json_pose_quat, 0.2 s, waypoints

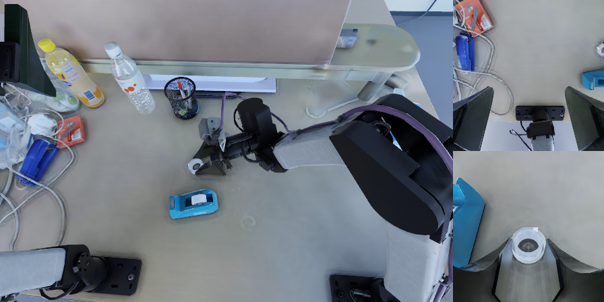R 267 106 27, -26 94 -20, 96 27 -2, 39. L 276 355 295, 45 0 -90, 1 -100 1, 87. Camera 54 2 543, 45 5 -89, 7 -100 -3
{"right": {"position": [0.267, 0.106, 0.027], "rotation": [0.506, -0.474, -0.615, -0.377], "gripper": 0.039}, "left": {"position": [0.276, 0.355, 0.295], "rotation": [0.002, 0.973, 0.004, 0.229], "gripper": 0.087}}

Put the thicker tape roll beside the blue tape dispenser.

{"right": {"position": [0.266, 0.109, 0.023], "rotation": [0.507, -0.478, -0.612, -0.374], "gripper": 0.000}}
